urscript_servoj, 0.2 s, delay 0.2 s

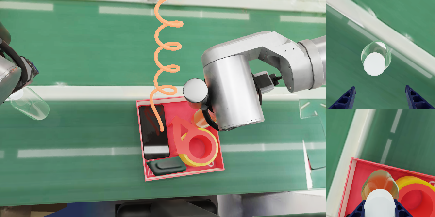R joints -110 -27 93 -104 -92 85 81, 292 -42 195, 13 -35 -93, -94 -34 -1, 31. L joints -5 87 8 -121 76 90 23, 323 419 256, 23 16 -96, 57 -82 0, 59. Camera 146 200 833, 22 -15 -96, -4 -99 14
servoj([-1.9167, -0.4716, 1.6189, -1.8162, -1.6021, 1.4805, 1.4148]) # right
rq_move(178) # right
servoj([-0.0943, 1.5174, 0.1483, -2.1143, 1.3291, 1.5746, 0.3965]) # left
rq_move(109) # left

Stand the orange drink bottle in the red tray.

servoj([-1.9024, -0.4609, 1.6329, -1.8092, -1.5858, 1.4685, 1.4200]) # right
rq_move(218) # right
rq_move(108) # left
